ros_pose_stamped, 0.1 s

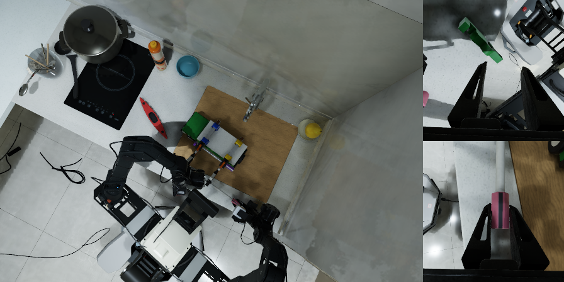R 274 -119 56, 6 78 -62, 98 8 20, 18. L 172 118 74, -16 -8 -98, -78 -61 17, 36. Camera 237 8 1458, 12 10 -99, 65 -76 1
right_pose: {position: {x: 0.2738, y: -0.1192, z: 0.0557}, orientation: {x: -0.576, y: -0.692, z: -0.356, w: 0.251}}
right_gripper: {position: 0.0178}
left_pose: {position: {x: 0.1723, y: 0.1177, z: 0.0739}, orientation: {x: 0.895, y: -0.438, z: -0.053, w: 0.070}}
left_gripper: {position: 0.0359}

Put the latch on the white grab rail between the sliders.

right_pose: {position: {x: 0.2739, y: -0.1192, z: 0.0558}, orientation: {x: -0.576, y: -0.692, z: -0.356, w: 0.251}}
right_gripper: {position: 0.0000}
left_pose: {position: {x: 0.1687, y: 0.1213, z: 0.0688}, orientation: {x: 0.924, y: -0.372, z: -0.072, w: 0.053}}
left_gripper: {position: 0.0353}
